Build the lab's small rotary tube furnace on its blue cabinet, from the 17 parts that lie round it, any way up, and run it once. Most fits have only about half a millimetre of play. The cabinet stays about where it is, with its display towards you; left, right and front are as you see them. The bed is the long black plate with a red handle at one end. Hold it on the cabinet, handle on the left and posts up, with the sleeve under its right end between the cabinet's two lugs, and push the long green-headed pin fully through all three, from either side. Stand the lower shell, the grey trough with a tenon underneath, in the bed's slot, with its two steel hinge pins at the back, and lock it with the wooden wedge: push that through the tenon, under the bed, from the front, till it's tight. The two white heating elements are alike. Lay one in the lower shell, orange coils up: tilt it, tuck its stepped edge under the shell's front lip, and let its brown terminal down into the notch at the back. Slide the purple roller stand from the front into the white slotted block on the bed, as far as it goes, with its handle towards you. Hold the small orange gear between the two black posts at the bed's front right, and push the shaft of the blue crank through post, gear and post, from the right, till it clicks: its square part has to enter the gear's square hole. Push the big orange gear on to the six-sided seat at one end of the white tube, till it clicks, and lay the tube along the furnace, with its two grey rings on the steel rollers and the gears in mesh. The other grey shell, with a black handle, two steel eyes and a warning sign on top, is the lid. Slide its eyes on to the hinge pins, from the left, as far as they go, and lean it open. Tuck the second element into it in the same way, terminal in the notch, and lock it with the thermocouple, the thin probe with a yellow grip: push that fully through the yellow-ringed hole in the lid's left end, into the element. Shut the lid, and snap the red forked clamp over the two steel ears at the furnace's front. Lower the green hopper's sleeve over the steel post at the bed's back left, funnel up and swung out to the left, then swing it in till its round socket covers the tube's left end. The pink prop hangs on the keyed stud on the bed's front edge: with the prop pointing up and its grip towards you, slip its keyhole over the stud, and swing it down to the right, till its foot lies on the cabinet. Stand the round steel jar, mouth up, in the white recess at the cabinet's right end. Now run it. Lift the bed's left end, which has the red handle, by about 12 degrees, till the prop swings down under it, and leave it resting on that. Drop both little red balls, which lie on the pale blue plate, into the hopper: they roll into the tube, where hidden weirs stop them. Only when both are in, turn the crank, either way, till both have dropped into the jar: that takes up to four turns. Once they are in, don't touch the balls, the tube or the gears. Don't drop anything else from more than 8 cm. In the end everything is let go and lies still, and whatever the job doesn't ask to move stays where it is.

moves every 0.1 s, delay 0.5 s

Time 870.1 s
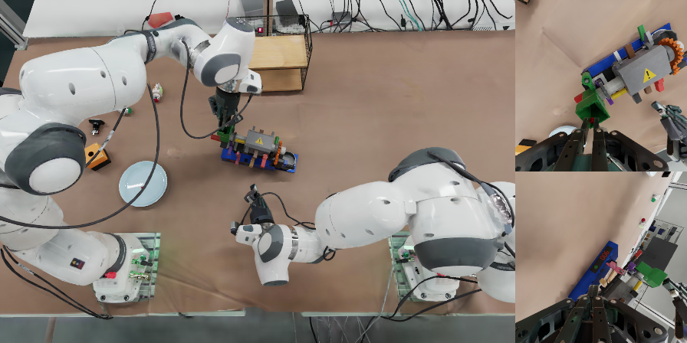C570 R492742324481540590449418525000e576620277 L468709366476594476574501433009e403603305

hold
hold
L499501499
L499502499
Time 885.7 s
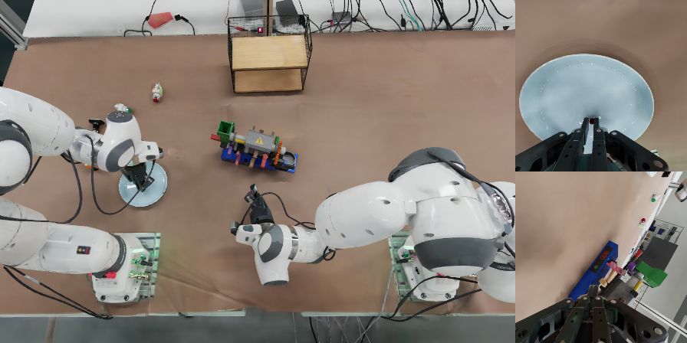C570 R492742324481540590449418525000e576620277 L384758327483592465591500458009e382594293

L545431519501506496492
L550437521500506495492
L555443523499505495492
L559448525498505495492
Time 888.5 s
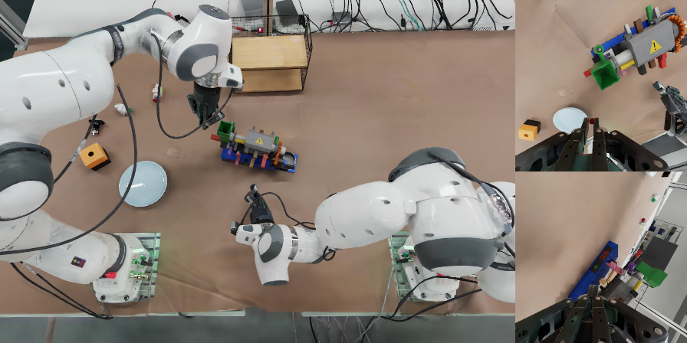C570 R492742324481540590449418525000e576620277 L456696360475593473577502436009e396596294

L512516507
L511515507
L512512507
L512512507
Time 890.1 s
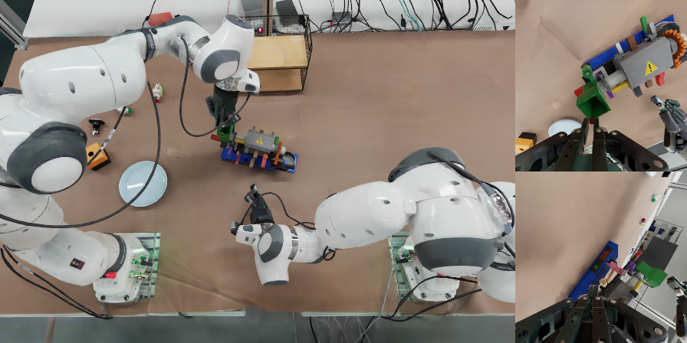C570 R492742324481540590449418525000e576620277 L466708364474592471575501434009e403604305

L502500501
hold
hold
L499498499
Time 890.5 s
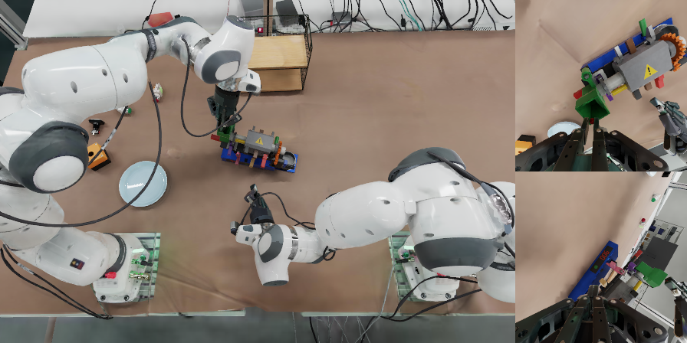C570 R492742324481540590449418525000e576620277 L467709365475592472575500433009e404604306

L499499498
L499499498
L499499498
L498499498
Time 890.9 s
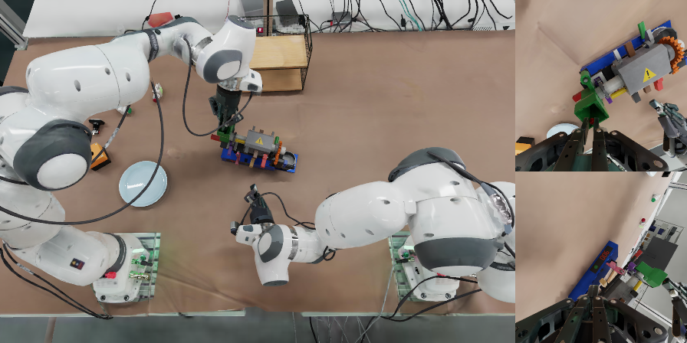C570 R492742324481540590449418525000e576620277 L468709366475593471575499434009e404605307

L498499498
L498499498
L497500498
L497501498
L496502498
L496502497
L496502497
L496502497
L496502498500501501514
L496502498500501501514
L496502498500501500514
L497501499
L497500500
L498499501
L499498501
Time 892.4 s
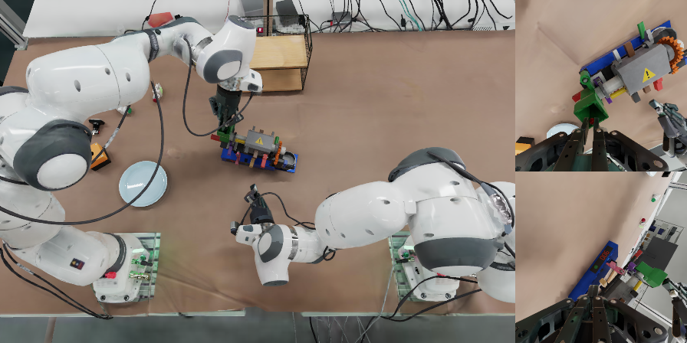C570 R492742324481540590449418525000e576620277 L468710365475592471575499433013e404605307

L499499501
hold
hold
hold
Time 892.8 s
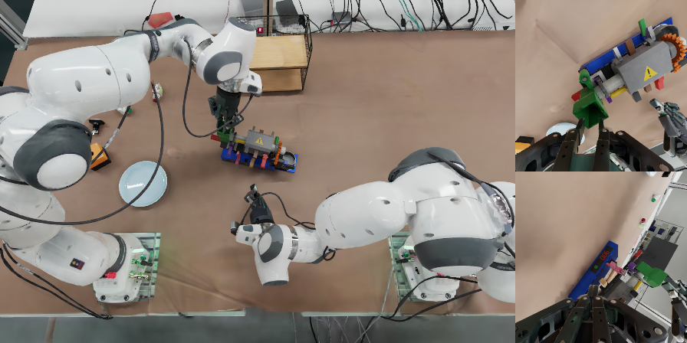C570 R492742324481540590449418525000e576620277 L468710365475592471575499433023e404605307

hold
hold
hold
hold
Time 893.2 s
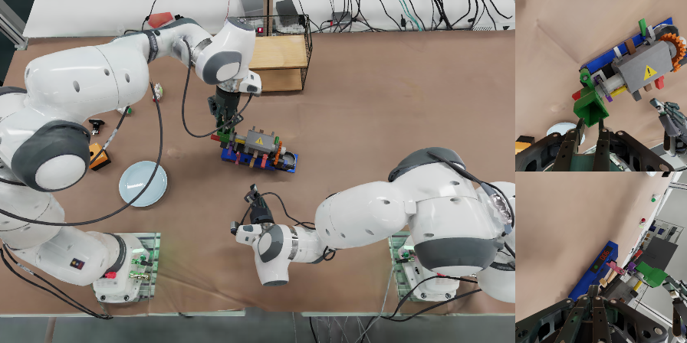C570 R492742324481540590449418525000e576620277 L467710365475592471575500433023e404605307

R505499500497501501500 L500493501500499501500
R511498500493502501500 L500485501
R519495501487503502500 L502476504500501499500
R526491502483503504500 L504467506500503498500
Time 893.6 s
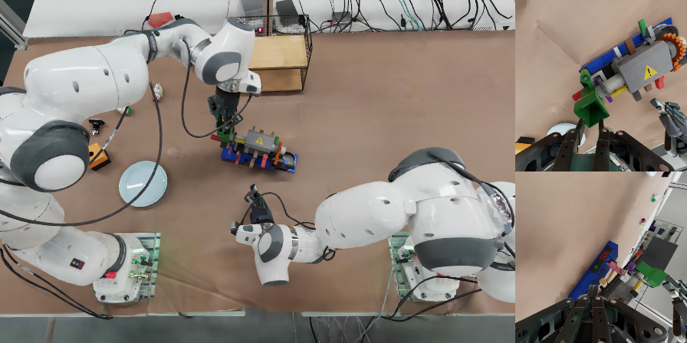C570 R492742324481540590449418525000e577620277 L467710365475593472574499433023e404604306

R534484503479504504500 L518468510499509494500
R542478502476505504500 L531473514499514490500
R538478500481503503500 L530483511498512491500
R538477499482503503500 L537490511498512490538
R539481497482504503500 L543496514497513489538
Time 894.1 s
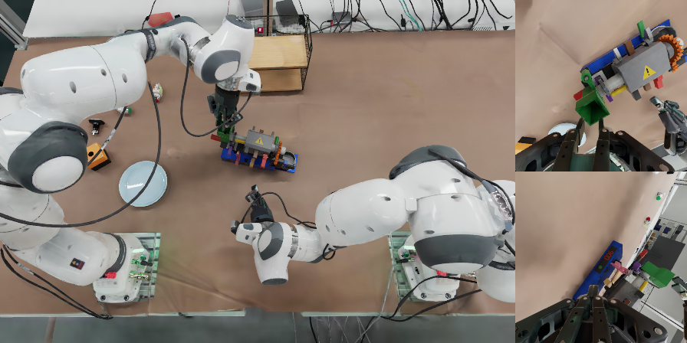C570 R494744324483545588450419532000e578619278 L467707366476593473574500432023e403604306

R535486495484503502500 L544499515497511490536
R536485496483504502500 L549501517497511489524
R537485496481505502500 L553502519497512489512
R534485496483504502500 L549503517497510490500
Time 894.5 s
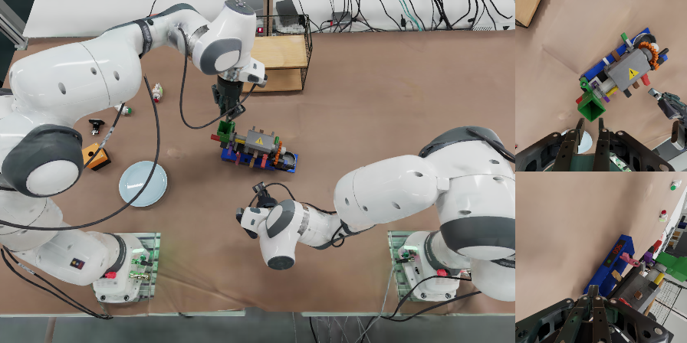C570 R500742326485562577455426551000e587611283 L472699369480595478564496423023e403603304

R535483498483505503500 L551503518497510491500
R537483498482506503500 L554503519498510491500
R534485496484505503500 L549503518498509492500
R537484497483506503500 L549504518498508493500
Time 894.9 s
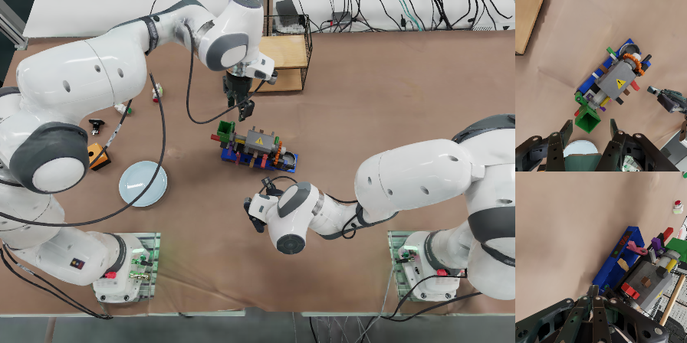C570 R508740326488575565460436565000e596605284 L482697372486597481553491416060e405605307

R541483497480508503500 L548504518498508493500
R545482498478509504500 L543504516498507494500
R547480502479511505500 L538504514497506496500
R548480504480512507500 L526504509497503498500
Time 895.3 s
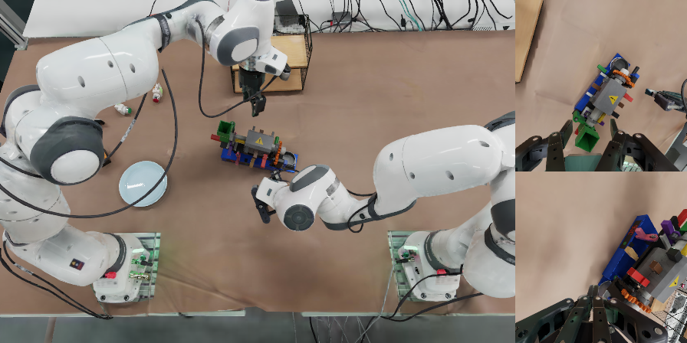C570 R515738327491586551465450579000e604600285 L494697375493598481542486410060e409610312

R548481504481514508500 L517504506497502499500
R545484506483515509500 L511504504497500500500
R542486508485516510500 L506503502497500501500
R537489511488517513500 L505503500497500501500
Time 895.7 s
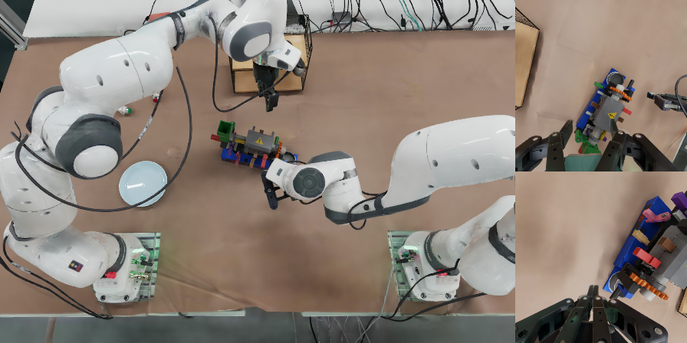C570 R524736327493595530474470592000e611597284 L505697380499598483533484407060e414617316

R533492514490518514500 L505503500
R527495517492518516500 L506503501
R522497518494518518500 L507500503
R517499518495517519500 L505497505
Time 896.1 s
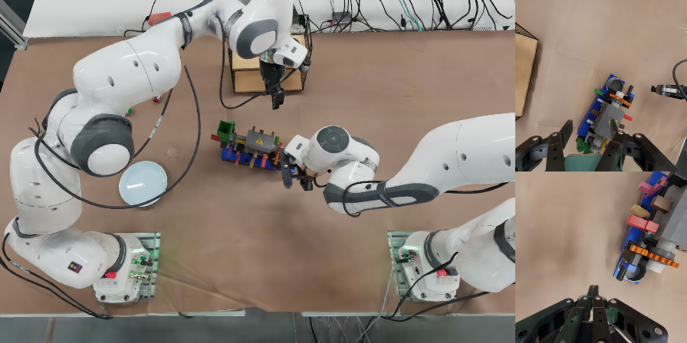C570 R534733328489599507489492599000e619593281 L510697382501598482530483406060e417621318

R513500518496516520500 L503494504
R510501518496515520500 L500493503
R508504518496515520500 L499495500
R506507518496514521500 L499498499
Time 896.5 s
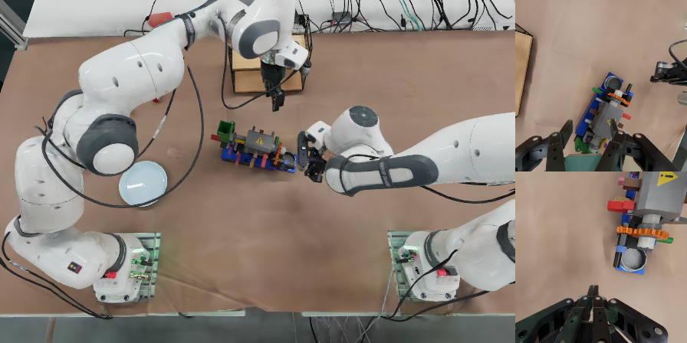C570 R540733332474596495507507599000e623592280 L510699380499598480530481407060e418623319

R504510518495513521500 L498500498
R501511520494512522500 L498500498
R500512522494512522500 L498500498
R499513523494511523500 L498500498
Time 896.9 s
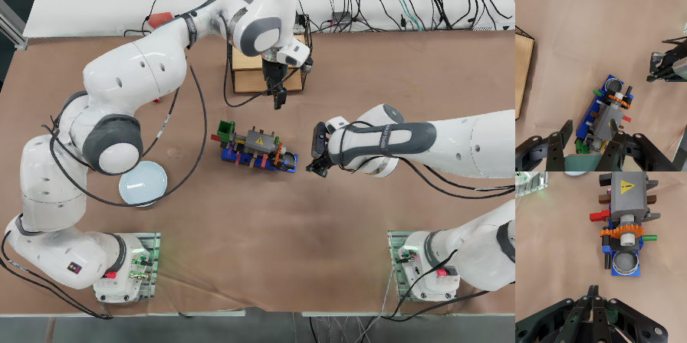C570 R541733336451587495520517596000e623592281 L511698382500598480530480407060e419626320

R499514522493511522500 L498500498
R501513517495508515500 L498500498
R501513515495507513500 L498500498
R500511513495507512500 L498500498
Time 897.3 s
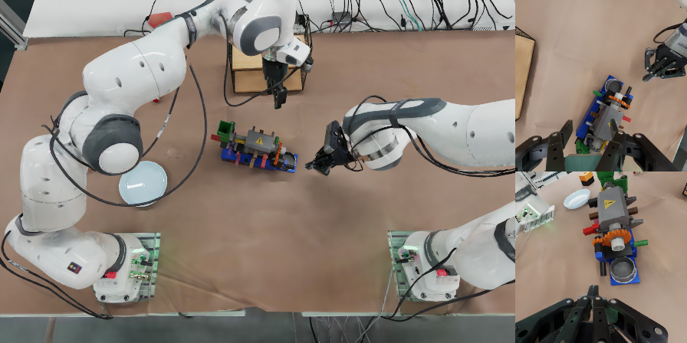C570 R540734338431572497526529592000e622594286 L511698382500598480530481407060e419626320

R499509511495506512500 L498500499
R503509509497505508500 L498500499
R504510509497505508500
R504510509496505508500
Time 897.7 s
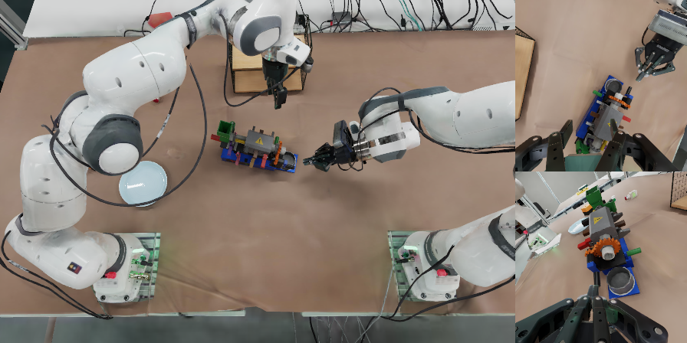C570 R538737343416555500526540588000e621597295 L512698382500598480530481407060e419625320

R504509507497504507500
R505510507497504506500 L499500502
R505510507497504506500 L500501502
R506508505497503504500 L500501502
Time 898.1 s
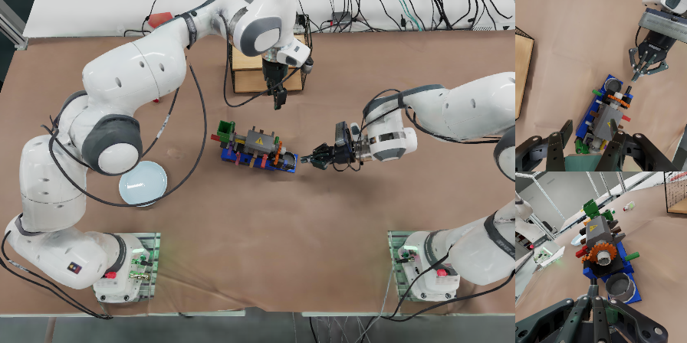C570 R536738346410543502525547585000e619601302 L511698381500598480530481407060e419625320

R507508503498502501500 L501501502
R508506502 L501500502
R507504501 L502500501
R507503500
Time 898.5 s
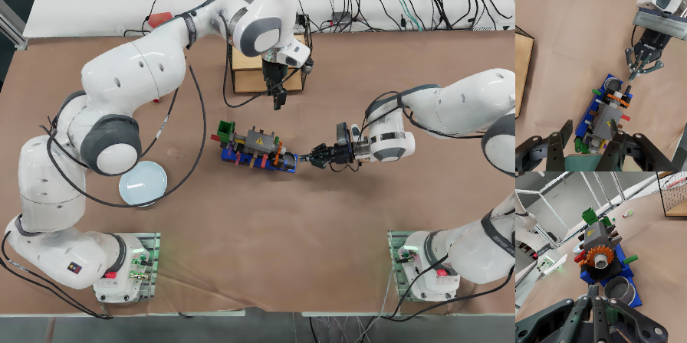C570 R535739347407535504523551583000e618604307 L511698381499598480530481407060e419625320

R508504499
R508504499
R507504498
R505503496
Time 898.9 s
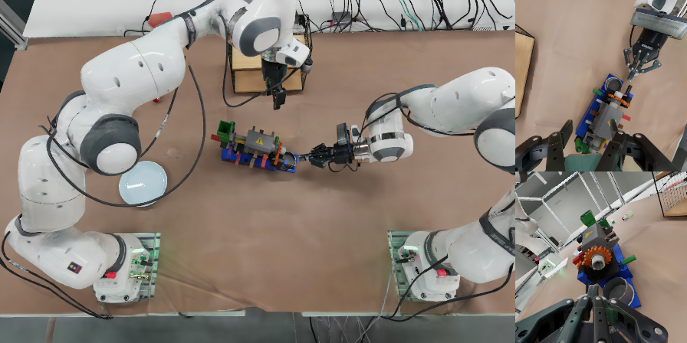C570 R535740349406533504522553582000e618606310 L511698381499598480530481407060e419625320

R502502496
R500500497
R499499498
hold
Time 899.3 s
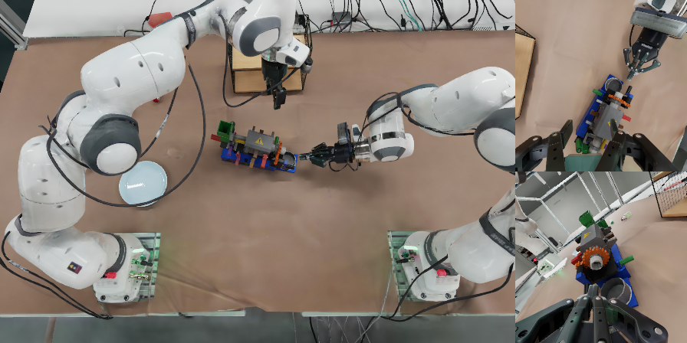C570 R536740349406533505523553582000e618606310 L511698382500598480530481407060e419625320

hold
hold
hold
hold
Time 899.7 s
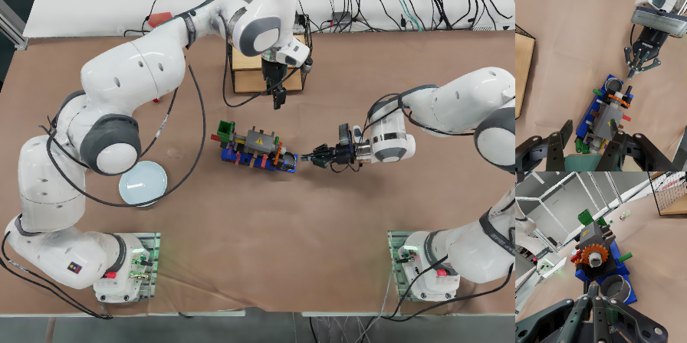C570 R537741349406534505524554581000e618606310 L511698382500598480530481407060e419625320

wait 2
R495500502
R488500503
R482500505
R477501507
R480507505
R484514502
R488518498
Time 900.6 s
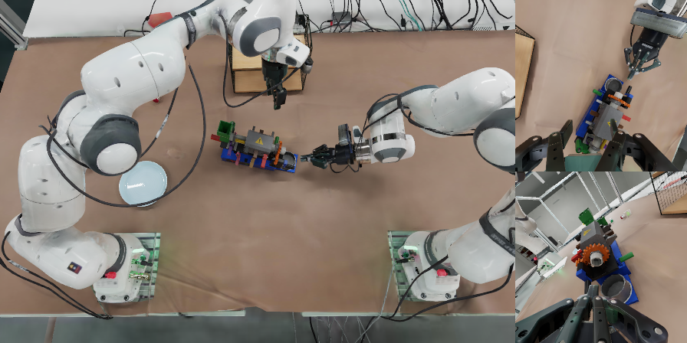C570 R536741348406534505523554581000e618606310 L511698381500598480530481407060e419625320

R491521495
R490520492
R489518489
R487519484
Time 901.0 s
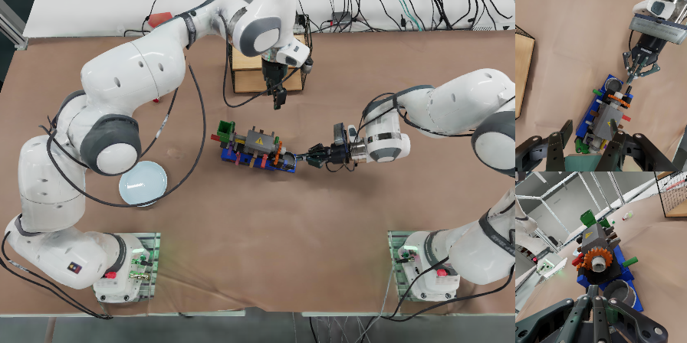C570 R532740348406533504522552582000e616606310 L511698381500598480530481407060e419625320

R486521480
R487518479
R489515478
R492505482
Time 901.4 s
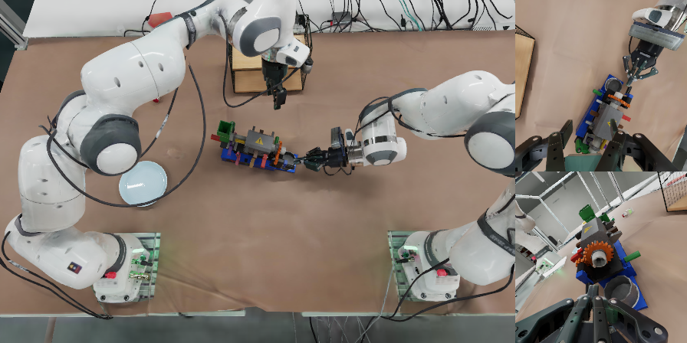C570 R530743346406534504523553581000e614608311 L511698381500598480530481407060e419625320

R495497485
R497490489
R499484491
R500477493
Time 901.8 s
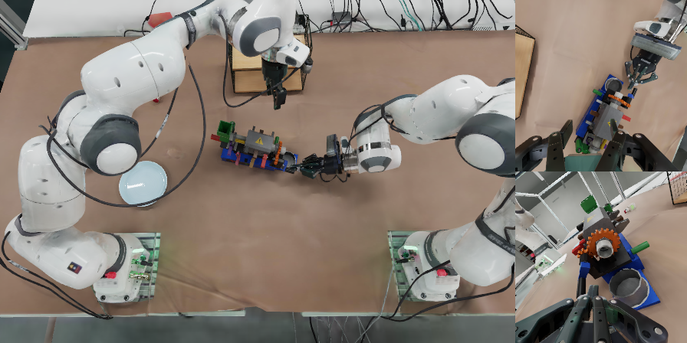C570 R527747341406534504523553581000e611610312 L511698381500598480530481407060e419625320

R501470493
R502468495
R503468496
R504471500
